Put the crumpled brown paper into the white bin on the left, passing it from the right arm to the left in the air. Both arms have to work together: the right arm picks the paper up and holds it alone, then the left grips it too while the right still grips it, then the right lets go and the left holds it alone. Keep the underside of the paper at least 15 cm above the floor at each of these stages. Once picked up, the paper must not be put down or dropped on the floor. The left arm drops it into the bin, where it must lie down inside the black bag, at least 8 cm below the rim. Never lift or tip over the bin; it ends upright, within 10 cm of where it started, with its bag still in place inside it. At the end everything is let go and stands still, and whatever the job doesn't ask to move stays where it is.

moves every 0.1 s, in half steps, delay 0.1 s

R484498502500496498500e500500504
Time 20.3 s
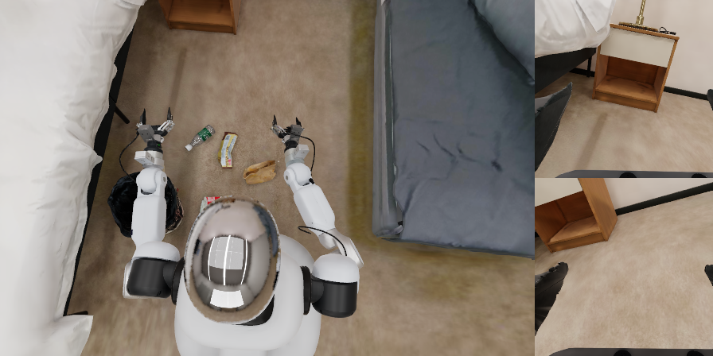C573 R529782414488518598595531506101e571758257 L401753408500495600599483499101e406757242

R442494506504484496500e500496518
R384488507507468489500e500492538
R334486504508454483500e498488559
R292490490512440479500e495480575
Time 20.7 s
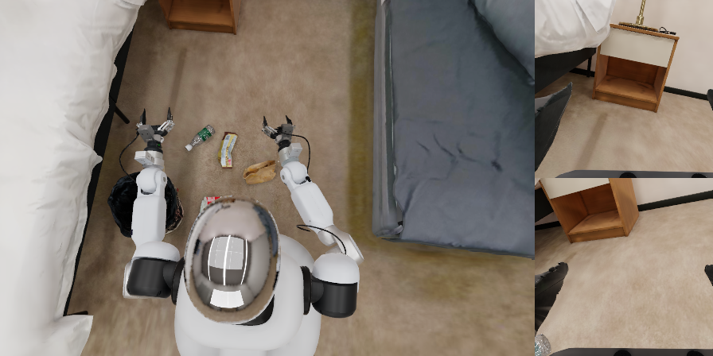C573 R512781414473516595594526522101e571757262 L401753408500495600599483499101e406757242

R274500468513430471500e495472589
R275524442510422463500e496462599
R299548417510418457500e494452605
R342578401509418449500e494442607
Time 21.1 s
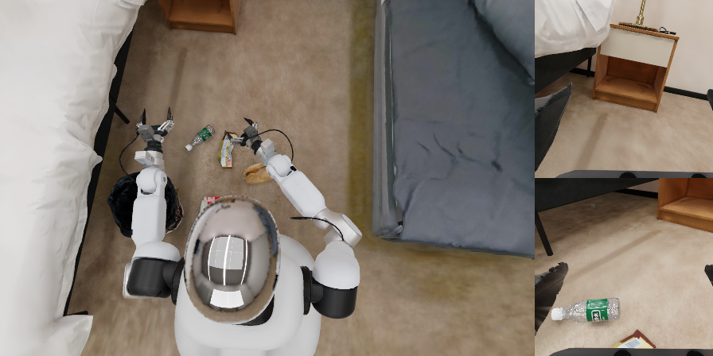C573 R467786402432521570572503570101e570751278 L401753408500495600599483499101e406757242

R401610393506418439500e494432607
R470628400504422433500e494424603
R543632425503430429500e493418597
R604626454501440426500e494414587
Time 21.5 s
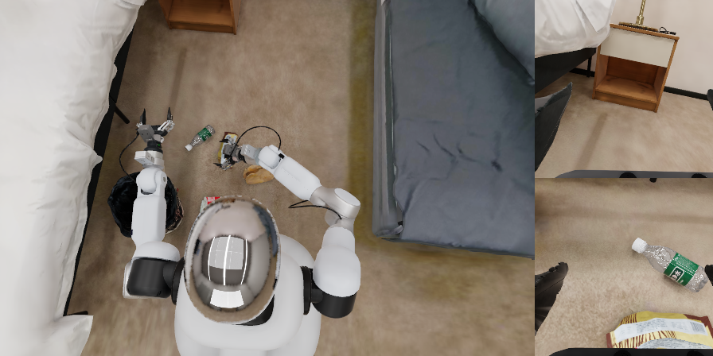C573 R451811377419554523516483597101e569738298 L401753408500495600599483499101e406757242

R651604483499452426500e493414577
R678574509499460430500e494418565
R682544528500470438500e493424553
R665518538501480448500e494436543
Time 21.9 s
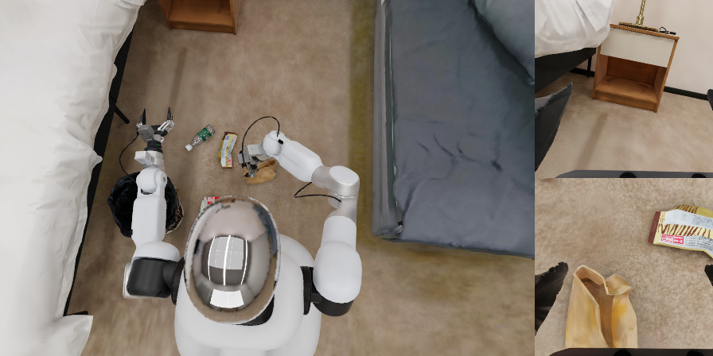C573 R481832371453588497473489596101e568723312 L401753408500495600599483499101e406757242

R630502535500486460500e495450531
R579494526502494476500e496470519
R530494515501498490500e499486508
R504498502
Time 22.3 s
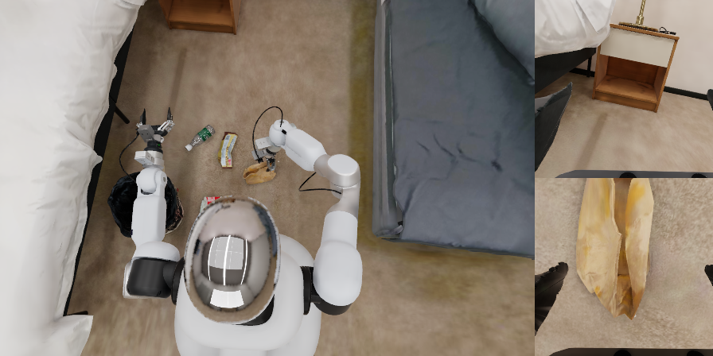C573 R503834376476597494464497593101e567715317 L401753408500495600599483499101e406757242

hold
hold
hold
hold
R518514500502504500471
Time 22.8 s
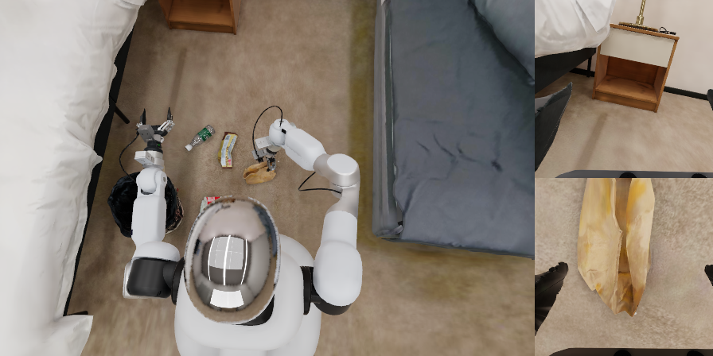C573 R504833376477597494464498593101e567715317 L401753408500495600599483499101e406757242

R534528501502508500471
R534542497498508500479
R518544498498504500494
R502540498
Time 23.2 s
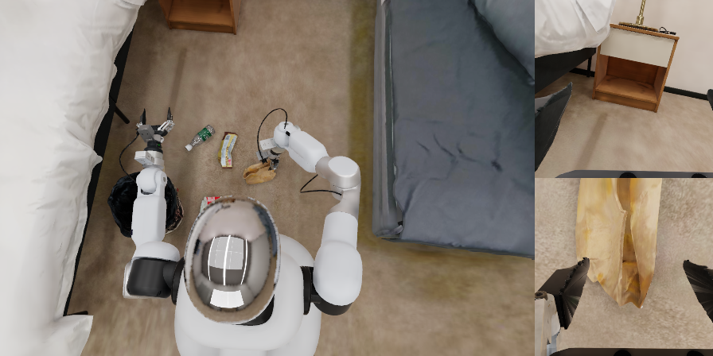C573 R509839377476597495467497594073e568717316 L401753408500495600599483499101e406757242

R495524494
R498520496
R498518500
R498520498
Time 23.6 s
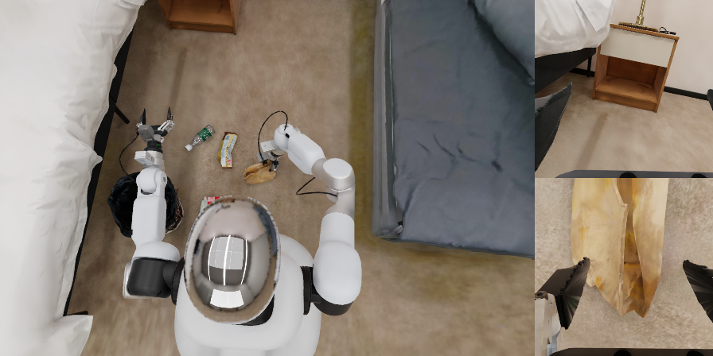C573 R509843377476597495468497595073e564720315 L401753408500495600599483499101e406757242

R498518498
R498518498
R498518498
R498518498
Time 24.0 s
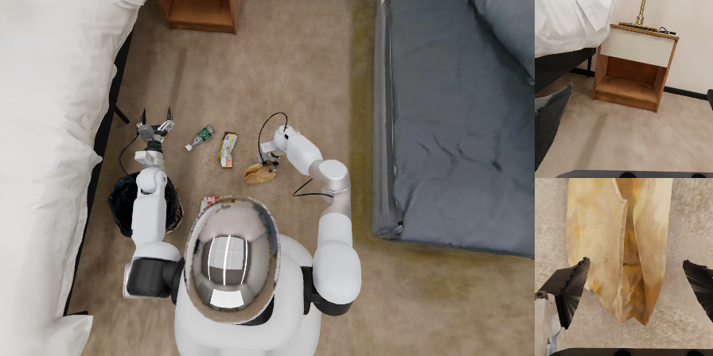C573 R509847377476597495468497595073e561722315 L401753408500495600599483499101e406757242

R498512498
R498506498
hold
hold
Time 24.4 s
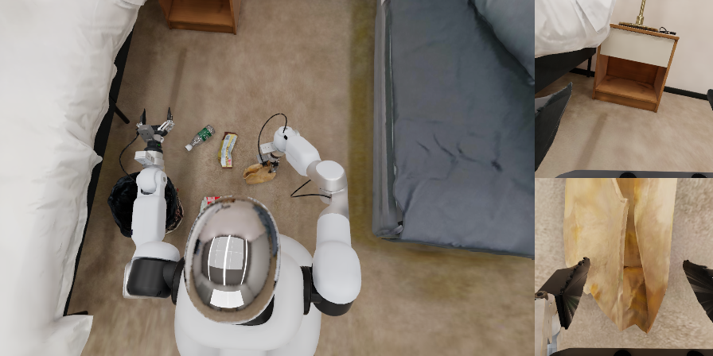C573 R508848377476597495468497595073e559723315 L401753408500495600599483499101e406756242

hold
hold
R500500500500500500460 L520508478501504506500
R500500500500500500460 L540516458501508512500
R500500500500500500460 L551526447499512514500
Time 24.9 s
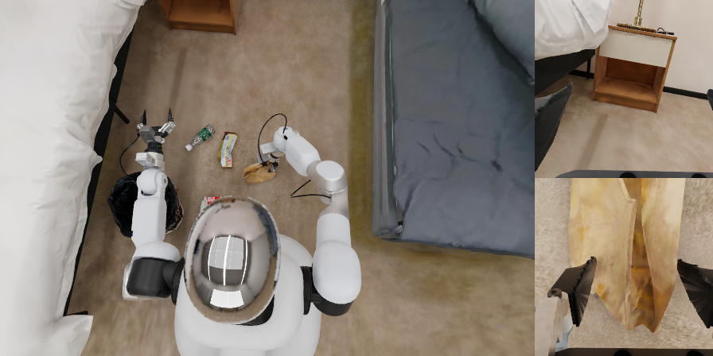C573 R508849376476597495468497595057e559723315 L403753406502494600599486497101e405756240

R500500500500500500460 L533518465499508508500
R500500500500500500460 L531518465499508508500
R500502498500500500460 L542516456501510512500
R500502498500500500460 L547524449499512512500
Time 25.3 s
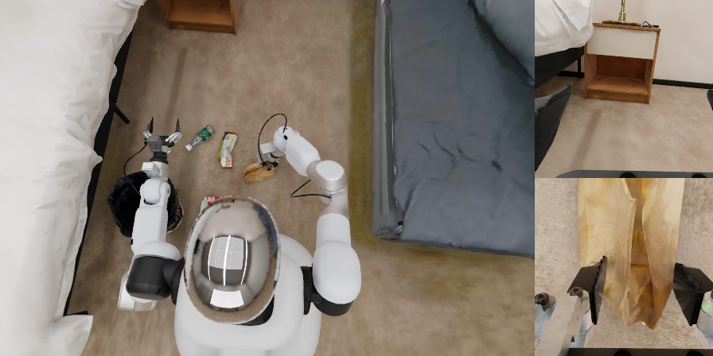C573 R508848377476597495468497595046e559723315 L411756398508494599599494491101e404754232

R500502498500500500460 L549524447499512514500
R500502498 L549522447502512516500
L546522453499512512500
L543524452499512512500
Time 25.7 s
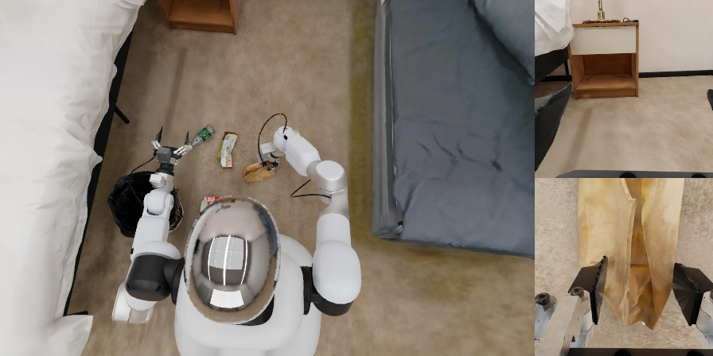C573 R508848377476597495468497595046e559723315 L420761387517495598598505483101e402750224

L547520447502514516500
L540522456499512512500
R500480498 L540520456499512514500
R502458498 L547520451502514518500
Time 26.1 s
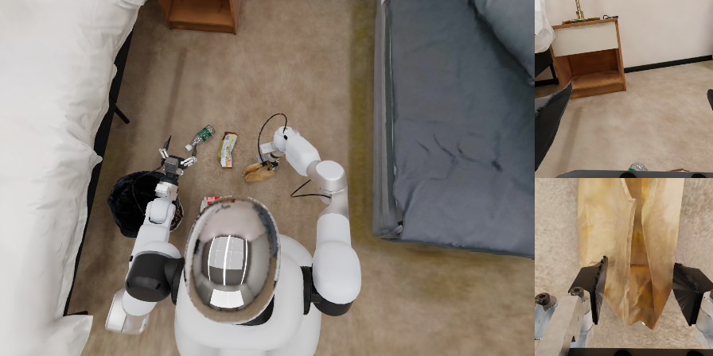C573 R508848376476597495468497595045e560722315 L428764378526496597596515475101e401747218

R502460502 L536518460499510512500
R505448506506502503461e560482492 L531516465499510510500
R502432504511504505465e583476486 L536514460501512514500
R502434504511504507466 L533516463499510512500
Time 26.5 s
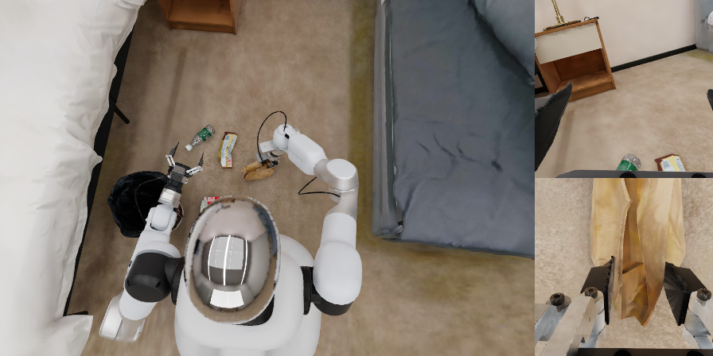C573 R508839376476597497468495594034e569719314 L436767370534499594591525468101e399743214

R508434499513504505467 L534516462499512512500
R505428491513506505467 L536514460502514516500
R503442492509504505490 L529514467501510512500
R503442488511504505490 L529514467499510514495
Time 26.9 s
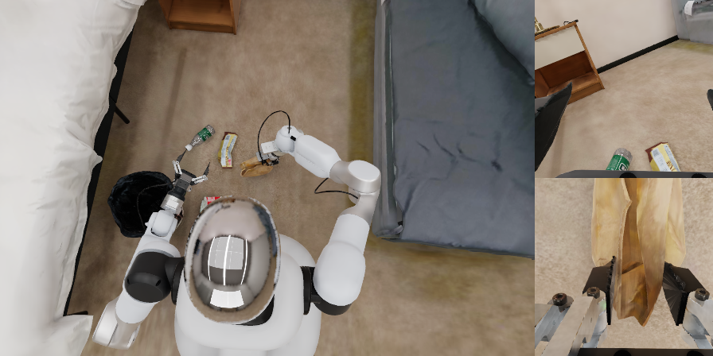C573 R507827375472596506471486595033e583714311 L442770363541502591585534461101e396740210

R500436482515506507490 L536514462500514518495
R498450482511502505490 L526508473501510510500
R502454480511502505490 L525510471501510512500
R498444476515506507490 L533516465502514518500
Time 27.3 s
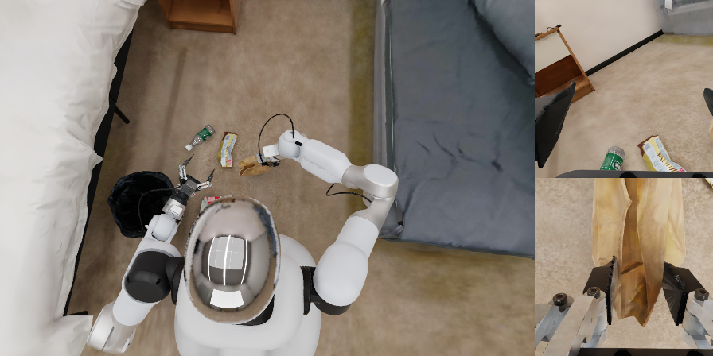C573 R506817372469594514474477594032e593710306 L448773357548506588578543455097e394737208

R494438464515506509490 L534514460500518520500
R494442460515504507490 L533514463500518520500
R496450462515504507490 L529512467502516520500
R494452462515506509490 L527512469502516520500
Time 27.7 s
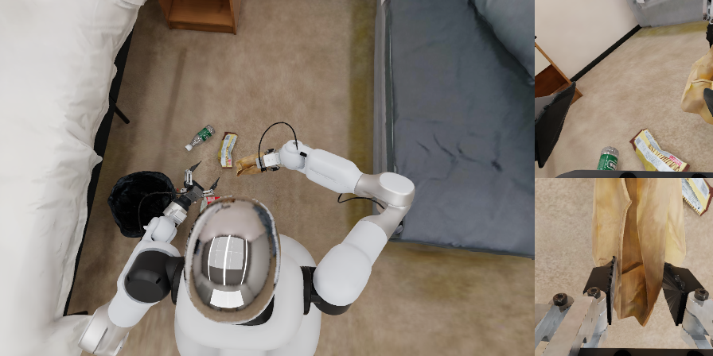C573 R504805366465590526479465591032e602708299 L454776350556513582565554447097e391733207

R496458464515506507490 L525510471502518520500
R496462464515506507490 L524508474500518520500
R495464470515506507490 L522508476500516520500
R497472472513504507490 L518504480502514518500
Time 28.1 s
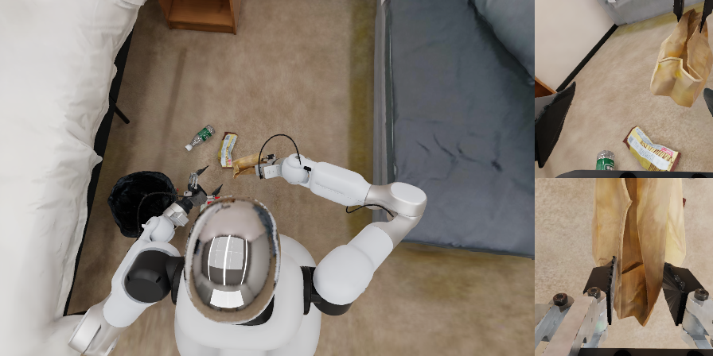C573 R502797361462584539485453587032e608708292 L459778344563521575549563440097e386730208

R500482480509502505490 L511502489501510512500
R502488484506504503490 L507502491501510512500
R501484490508504503490 L507504491501510514500
R499486486509504505490 L505500493501510512500
